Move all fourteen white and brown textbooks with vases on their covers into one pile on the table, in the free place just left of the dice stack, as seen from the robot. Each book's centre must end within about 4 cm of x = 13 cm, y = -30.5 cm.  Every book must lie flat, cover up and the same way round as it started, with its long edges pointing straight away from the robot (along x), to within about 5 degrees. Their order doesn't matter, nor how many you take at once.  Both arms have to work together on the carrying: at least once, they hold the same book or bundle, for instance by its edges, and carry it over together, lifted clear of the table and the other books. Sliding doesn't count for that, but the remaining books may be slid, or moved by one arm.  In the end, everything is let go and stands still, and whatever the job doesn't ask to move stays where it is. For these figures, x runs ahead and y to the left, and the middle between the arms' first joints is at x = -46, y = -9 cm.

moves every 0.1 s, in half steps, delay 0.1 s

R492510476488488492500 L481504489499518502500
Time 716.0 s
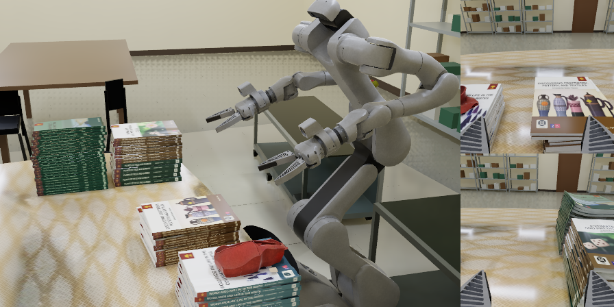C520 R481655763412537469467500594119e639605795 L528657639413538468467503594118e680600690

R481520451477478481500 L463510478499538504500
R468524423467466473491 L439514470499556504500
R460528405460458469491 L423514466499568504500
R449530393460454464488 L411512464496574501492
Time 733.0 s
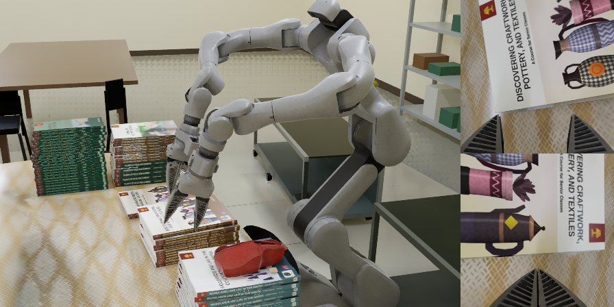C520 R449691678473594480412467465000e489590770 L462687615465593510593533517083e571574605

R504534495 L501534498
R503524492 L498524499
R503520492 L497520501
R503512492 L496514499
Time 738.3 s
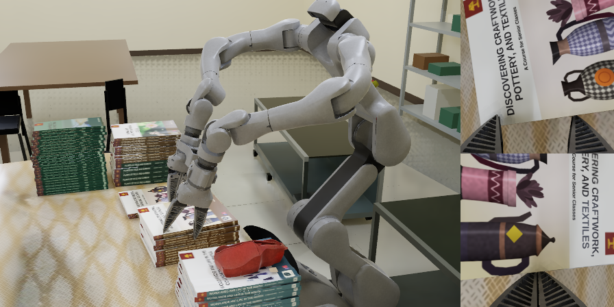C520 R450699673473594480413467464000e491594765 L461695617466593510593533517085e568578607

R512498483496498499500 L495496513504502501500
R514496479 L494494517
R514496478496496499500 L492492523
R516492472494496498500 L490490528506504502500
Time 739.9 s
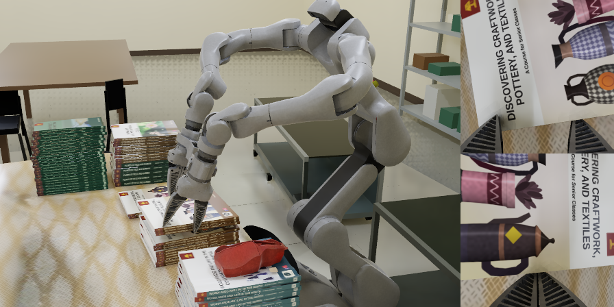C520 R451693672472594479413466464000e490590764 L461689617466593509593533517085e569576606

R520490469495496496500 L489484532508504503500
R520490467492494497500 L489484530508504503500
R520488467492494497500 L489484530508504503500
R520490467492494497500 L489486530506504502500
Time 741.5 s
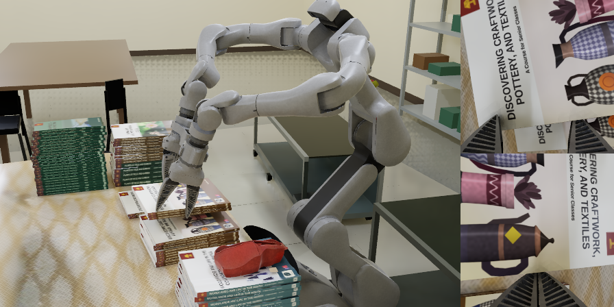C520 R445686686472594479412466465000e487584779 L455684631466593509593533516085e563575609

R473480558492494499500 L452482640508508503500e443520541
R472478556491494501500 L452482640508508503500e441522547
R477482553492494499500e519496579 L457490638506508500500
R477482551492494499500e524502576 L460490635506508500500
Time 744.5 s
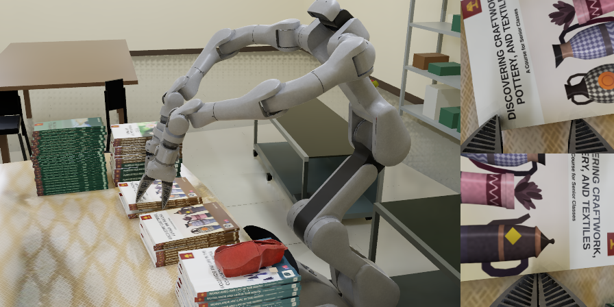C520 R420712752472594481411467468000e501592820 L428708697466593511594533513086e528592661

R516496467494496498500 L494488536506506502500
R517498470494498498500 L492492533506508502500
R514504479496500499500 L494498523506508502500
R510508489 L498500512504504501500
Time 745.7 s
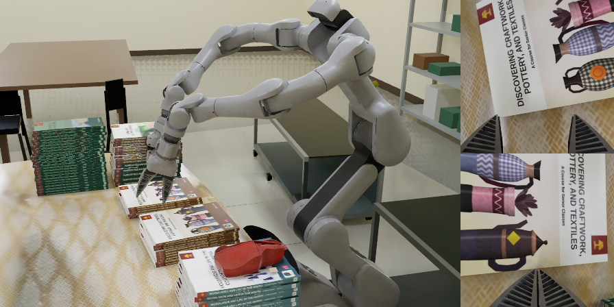C520 R422704751473594480411468469000e502589822 L430700694466593511594533511086e530589651

R526440420e483496477 L537442403502496501500
R535458398501498503500e474510459 L547458385
R554492390 L556480367501494498500
R558504385503496497500 L557490365500494500500e578502407
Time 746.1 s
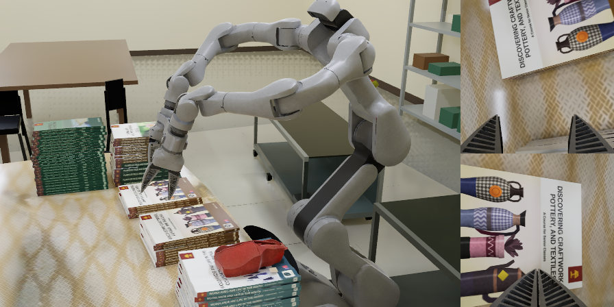C520 R427693734471594480411466468000e498587817 L437690676465593511593534512086e539585632

R554504379 L557496370e583506415
R553504377500496500500 L566508369501496498500
R555506377e482540409 L565506366
R554506379e489542400 L562502367500496500500
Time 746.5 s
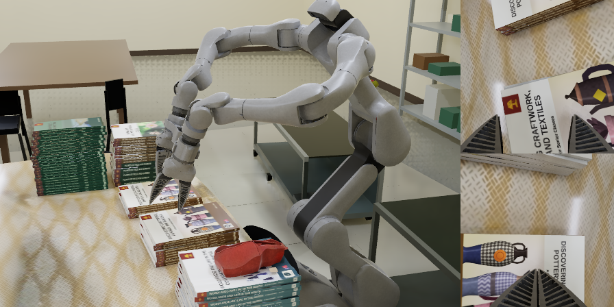C520 R437692710472594479412466467000e492591800 L448689650464593510593535514086e555585615

R555512388501496498500 L559502377
R552508391 L556502384500496500500
R544504405 L546500402
R539504421 L538498418
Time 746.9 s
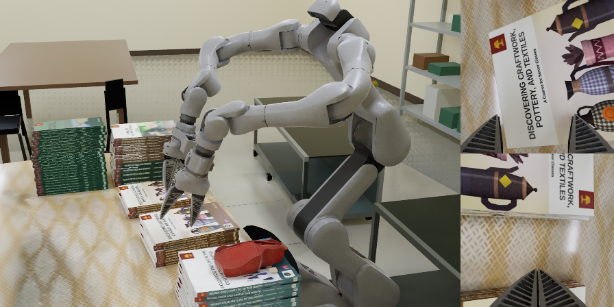C520 R446693688473594479413466465000e491597782 L459689626464593509593535515086e569582607

R529504442 L529498438e536500488
R521502459501498498500 L521498454e528504493
R511502481 L519508477
R505500493 L508504488
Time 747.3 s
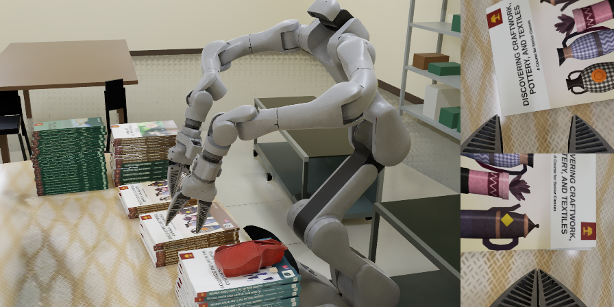C520 R451693678473594479413467464000e492599772 L464689616463593509592535516086e575581604

L502498494
L501498496
L501498496
L501498496
hold
L501500498500498500495
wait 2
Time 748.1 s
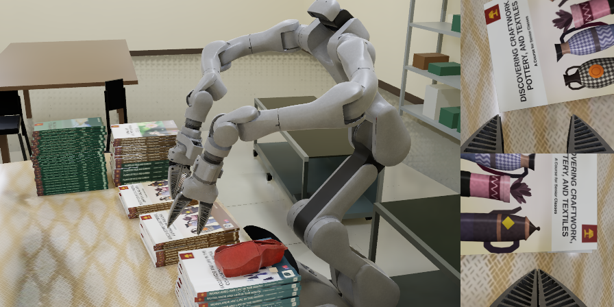C520 R451693677474594479413467464000e492599771 L465689615464593509592535517082e576581604

hold
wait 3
R503512497 L498510499
R506524496 L498520499
R506540496 L500536500
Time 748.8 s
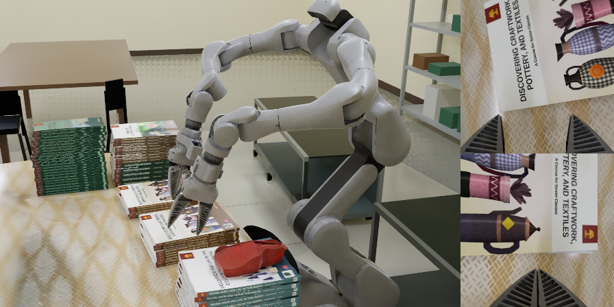C520 R451694677474594479413467464000e492599771 L464690615463593509592535517081e576582604

R503550497 L501550503
R503546499 L503544503
R503536499 L502534505
R503524497 L498524506
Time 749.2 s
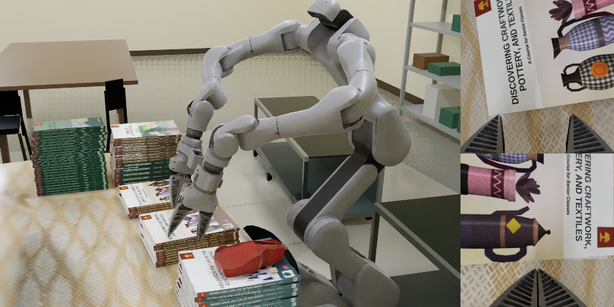C520 R452702676474594479412468464000e494603769 L464697615463593509592535517081e574584605

R505520493 L499520510
R503514492 L497514508
R502510494 L499512504
R499506497 L500508500
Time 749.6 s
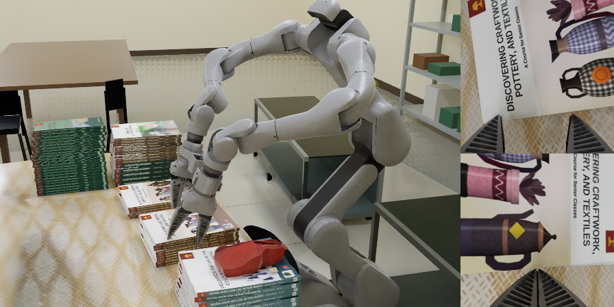C520 R453705675474594479412468464000e495605768 L464700617463593509592535517081e573586606

R498504499 L502506501
R497504501 L501504498
R499504502
R499504502
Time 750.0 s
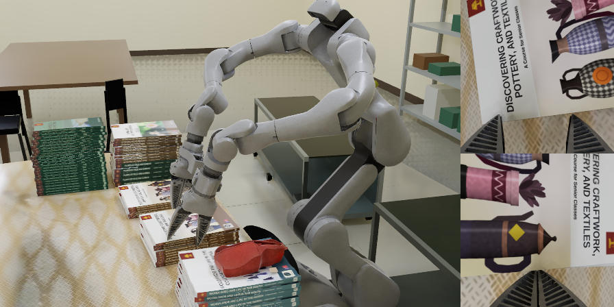C520 R453705674474594479412468464000e495605768 L463700617463593509592535517081e573586606

hold
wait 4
R500500500 L499500502
R499502496 L499500504
R500502494 L498500506
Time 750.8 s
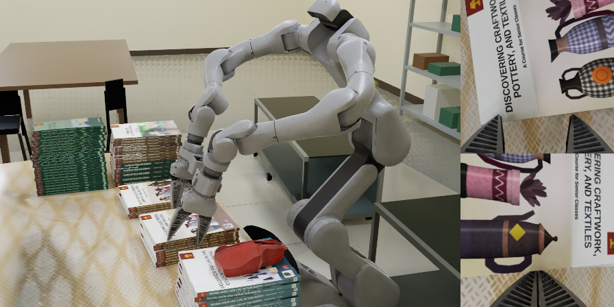C520 R453706674474594479413467464000e495606768 L464701617463593509592535517081e572586606

R503502492 L495502507
R503500491 L497500509
R506500489 L497498509
R508496484498498499500 L495496513502502501500
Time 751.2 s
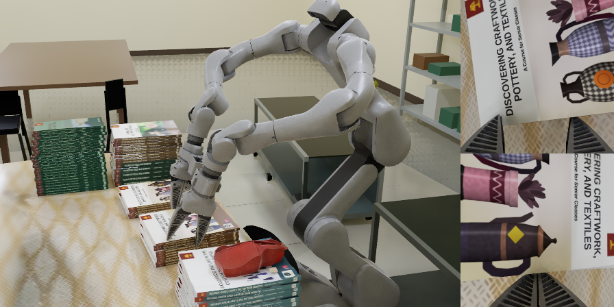C520 R452706673473594479413467464000e496606766 L463701618464593509592535517081e572587606

R511494481 L494496517
R513492475496496499500 L493494521504504501500
R515490469494494498500 L491492526504504501500
R516486467494494498500 L490486528505504504500
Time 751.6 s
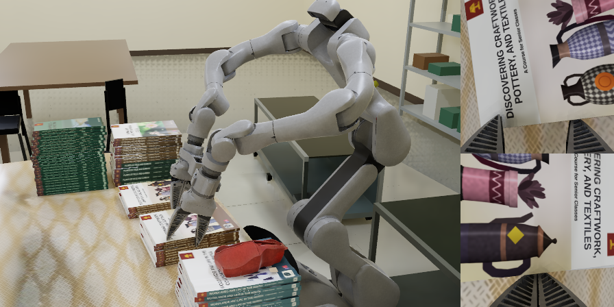C520 R453706673473594480413467464000e496606766 L463701618464593509592535517081e572587607

R517480466494494498500 L489480530505504504500
R517470466494494498500 L489472530506504502500
R517462466492494497500 L489464532506504502500
R516458467492494497500e487472500 L489458532505504504500
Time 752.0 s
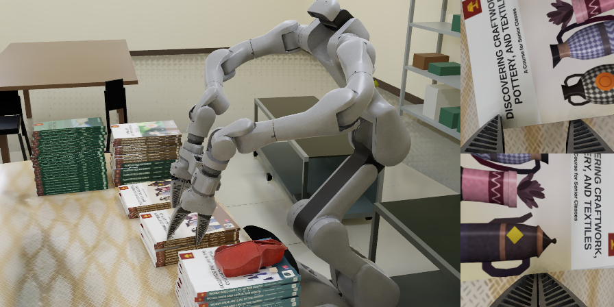C520 R453704673473594479413467464000e496605765 L463700618464593509592534517081e572586606

R517458470494494498500e486470497 L489458532505504504500
R515468469494494500500 L489468532506504502500
R515480469494496498500 L490480535508504503500
R516488472495496496500 L491486537508506503500
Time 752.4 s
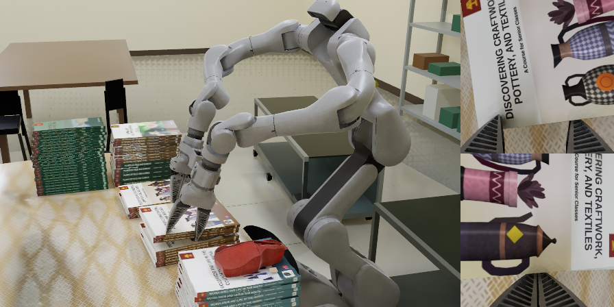C520 R453700672472594479413466463000e494602766 L463696617464593508592535517081e573584606

R516488472495496496500 L490486535508506503500
R519486471494496498500 L490488535506504502500
R519486471494494498500 L490488533506504502500
R519488471494494498500 L490488533506504502500
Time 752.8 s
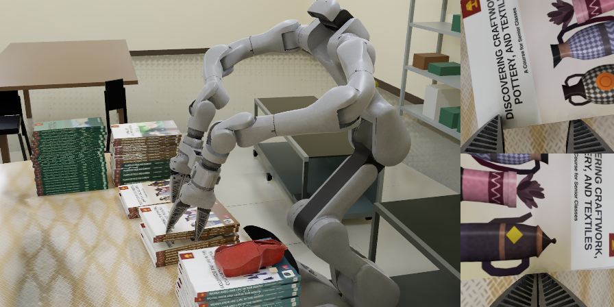C520 R452700673472594479413466464000e494602766 L463695618464593508592535517081e573584606

R519488471495496496500 L490486535506504502500
R519488471495496496500 L490486535508504503500
R519488471495496496500 L490488535508506503500
R519488471495494496500 L492488535506506502500
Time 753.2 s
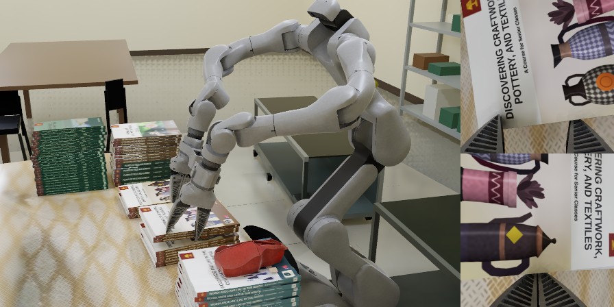C520 R452700673472594479413466464000e494602766 L463695618464593508592535517081e573584606

R519488471494494498500 L492488535506504502500
R517488470492494497500 L492488533506504502500
R519490471492496497500 L490488533508504503500
R519490471495496496500 L490488535508506503500
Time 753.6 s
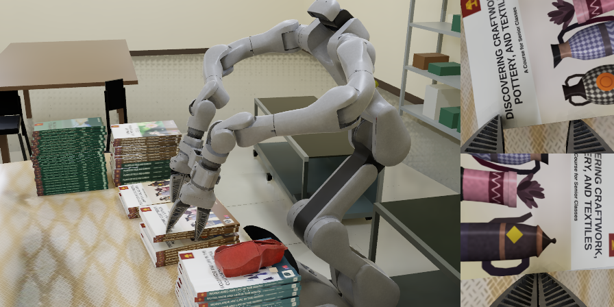C520 R452700673472594479413466464000e494601766 L463695618464593508592535517081e573584606

R519490471495496496500 L490488533506506502500
R513476477494494498500 L484476545505504504500
R507462486492494497500 L478464556507504505500
R498454506492496497500 L469456580507506505500
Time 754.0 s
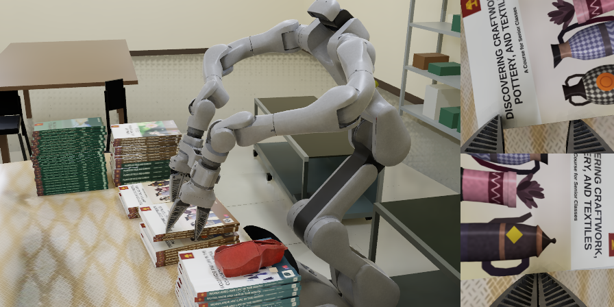C520 R452698673472594479413466464000e493601768 L462694618463593508592535517081e572584606

R493454521492496497500 L462454599508508503500
R485464541492496497500 L455464620508508503500
R479476552492496497500 L450474633505510504500
R478482560492494497500 L449482641505510504500
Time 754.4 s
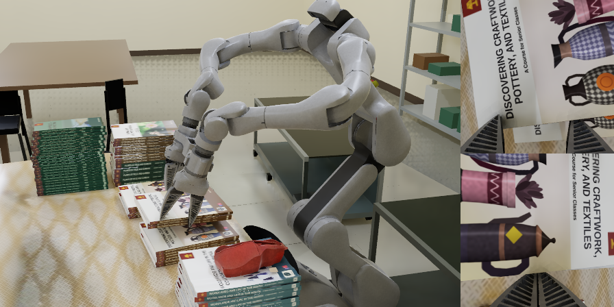C520 R446694686472594479413466465000e491596779 L456690631463593509592535517081e567584608

R474480561492494497500 L449482641506510502500
R474480561492494497500 L451482642506510502500
R473480558492494499500 L450482639506508502500
R473480558492494499500 L452484640506508502500
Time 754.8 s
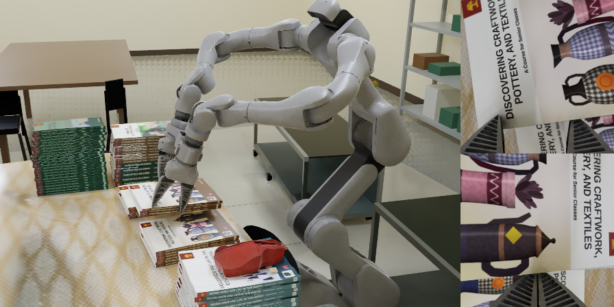C520 R438693706472594479412466466000e491593796 L448689651463592509592535516081e555587616

R475482559492494499500 L455484639506508502500
R477486560492494497500 L456486639504508501500
R477490560492494497500e531500562 L456488639504510501500
R477496558492494497500e533508556 L455494639506510502500
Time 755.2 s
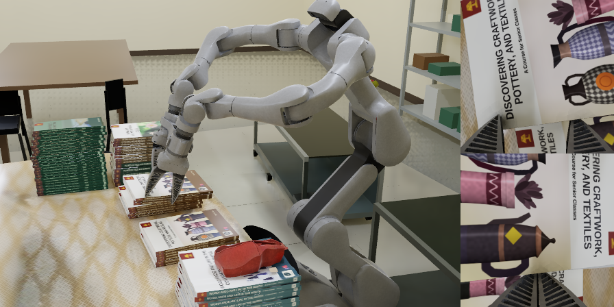C520 R431693723471594480412466467000e495590810 L440689668463593509592535515081e544589626

R482510562493494495500 L456500639506508500500
R491518556494494494500 L461504633506508502500
R491520548496494494500 L463506627506508502500
R502530524495494496500 L472518601506508502500
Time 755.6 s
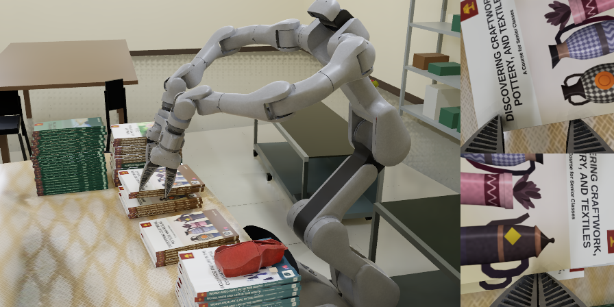C520 R422696745471594480412466468000e502591821 L432692690464593510593534514081e533590644

R509538505495494496500 L482528581506508502500
R513536481493494495500 L489528555506506502500
R511526468492494497500 L492520540505506504500
R514510460492492497500 L495506532503506503500
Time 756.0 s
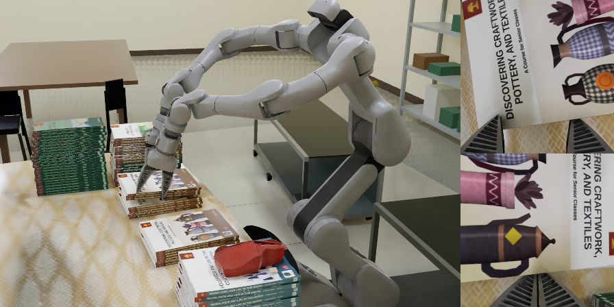C520 R419704753472594481411467469000e504593823 L428699697464593510593535513081e530592654

R519500460492492497500e501512496 L499498533504506501500
R516494461494494498500e501510496 L499492533506506502500
R518496462494494498500 L499490533506506502500
R517494464495494496500 L498488535506506502500
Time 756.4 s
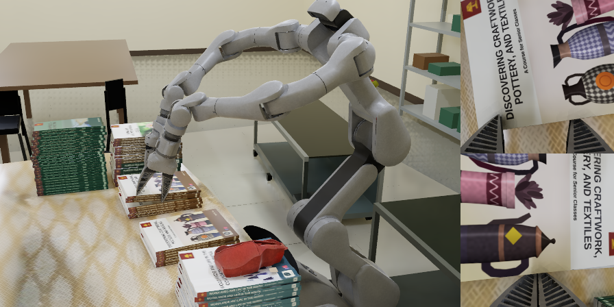C520 R420705752471594480411466468000e504595822 L428701697464593510593535513081e530593655

R513492462492494497500 L496488535506506502500
R513490462492494497500 L496488535506506502500
R512490462492494497500 L498488535506506502500
R512490462492494497500 L498488535506506502500
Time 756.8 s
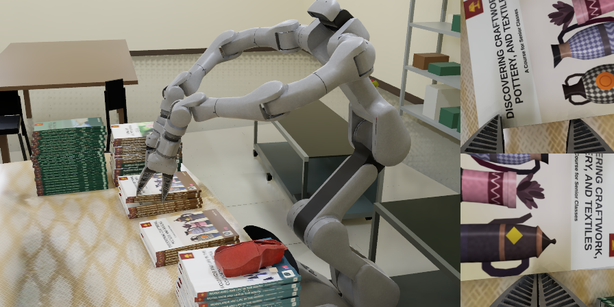C520 R420706752472594480411467468000e504595822 L428701697464593510593535513081e530593655

R512488462494494498500 L496488535506506502500
R512488460494494498500 L496488535506504502500
R512490460494494498500 L496488535506504502500
R512488460492494497500 L497488533506506502500
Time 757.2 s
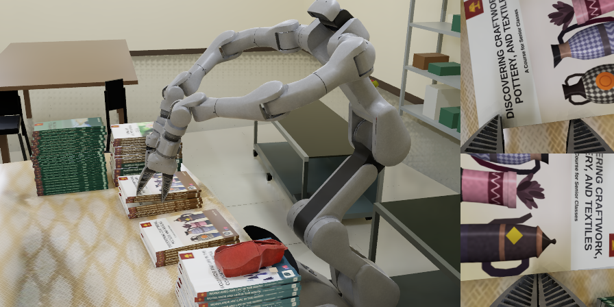C520 R420706753472594481411467468000e504595822 L428701697464593510593535513081e530593655

R511496470494496498500 L499496527504504501500
R508504477496498499500 L500504519
R507504487 L501504509502502501500
R503502499498500499500 L503504499
R498498506 L505500493
